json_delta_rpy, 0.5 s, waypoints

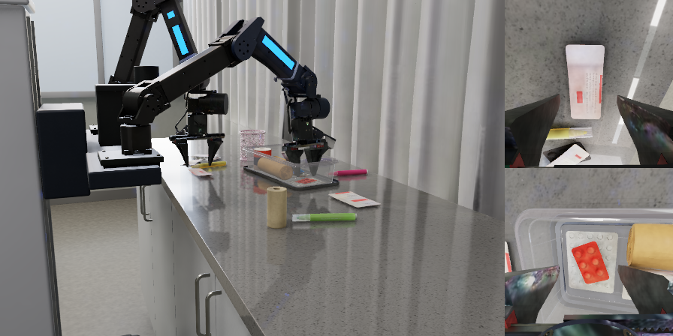R 460 -106 33, 2 -20 -98, -13 97 -20, 74. L 220 118 35, -1 0 -100, -99 -14 1, 68. Camera -118 -1252 311, 34 92 -20, 94 -35 0

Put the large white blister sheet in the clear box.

{"right": {"position": {"x": -0.7, "y": 7.0, "z": 34.0}, "rotation": {"roll": -0.5, "pitch": -0.1, "yaw": 0.1}}, "left": {"position": {"x": -0.2, "y": 0.0, "z": 0.1}, "grip": 0.81}}
